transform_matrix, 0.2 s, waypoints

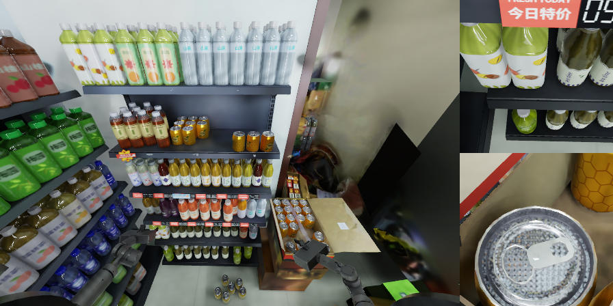R 515 -357 -505, 67 42 -61, 52 -85 -2, 63. L 628 541 -545, 73 1 -68, 1 -100 0, 96. Base. Camera 55 0 450, 83 1 -56, 0 -100 -1
right matrix: 0.531 0.522 0.667 0.515 0.307 -0.853 0.423 -0.357 0.790 -0.019 -0.613 -0.505; gripper: 0.063
left matrix: 0.681 0.012 0.732 0.628 0.010 -1.000 0.007 0.541 0.732 0.003 -0.681 -0.545; gripper: 0.096
base: 0.000 0.000 0.000

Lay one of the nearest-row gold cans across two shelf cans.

right matrix: 0.531 0.522 0.667 0.514 0.307 -0.853 0.422 -0.357 0.790 -0.019 -0.613 -0.509; gripper: 0.062
left matrix: 0.680 0.011 0.733 0.628 0.009 -1.000 0.007 0.541 0.733 0.002 -0.681 -0.545
